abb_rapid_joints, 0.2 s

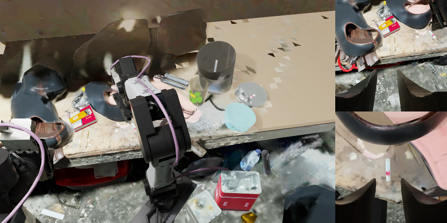R joints -35 83 50 -33 -4 -10, 245 -394 59, 38 -17 -91, -41 -91 0, 36. L joints -50 74 57 -2 3 1, 261 -96 239, 56 -76 -33, -80 -59 0, 30. Camera -182 10 854, 35 -50 -80, -81 -58 1
T_ROB_R: MoveAbsJ [-35.0,83.0,50.5,-33.3,-4.4,-10.0], vmax, fine, tool0;
T_ROB_R: g_MoveTo 36.3;
T_ROB_L: MoveAbsJ [-50.4,73.8,56.6,-1.8,3.1,1.1], vmax, fine, tool0;
T_ROB_L: g_MoveTo 29.5;

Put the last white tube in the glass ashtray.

T_ROB_R: MoveAbsJ [-34.6,87.5,48.4,-28.7,-4.2,-10.1], vmax, fine, tool0;
T_ROB_R: g_MoveTo 36.9;
T_ROB_L: g_MoveTo 29.7;
